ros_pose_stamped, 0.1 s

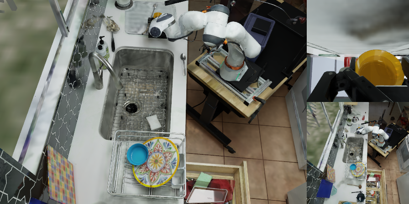R 134 -625 42, -64 -60 -47, 68 -73 0, 74. Camera 1239 505 1464, -35 -37 -86, -74 68 1
pose: {position: {x: 0.1336, y: -0.6249, z: 0.0421}, orientation: {x: 0.799, y: 0.315, z: -0.477, w: 0.187}}
gripper: {position: 0.0740}

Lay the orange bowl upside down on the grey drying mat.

pose: {position: {x: 0.1356, y: -0.6231, z: 0.0289}, orientation: {x: 0.792, y: 0.313, z: -0.488, w: 0.190}}
gripper: {position: 0.0339}
